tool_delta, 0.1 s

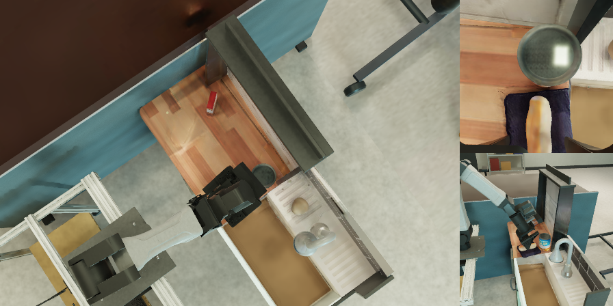R -1 1294 26, 35 89 30, 64 1 -77, 73. Camera 1339, 0 99 11, 100 0 0

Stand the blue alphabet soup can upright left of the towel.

R530501466496514504501
